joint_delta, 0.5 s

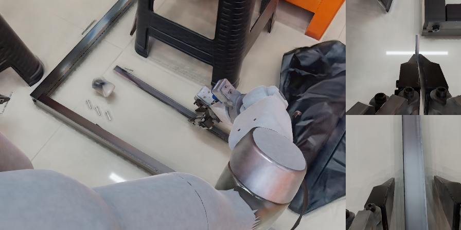R joints -14 72 -62 30 25 15 -48, 489 -76 18, -3 58 -82, 100 6 0, 40. L joints 94 -18 19 -112 -70 -17 -39, 177 349 101, 52 6 -85, 11 -99 0, 3. Camera 83 -309 951, 35 27 -89, 61 -79 0

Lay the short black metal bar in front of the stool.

R523425503618502452495501 L500500500500500500500497
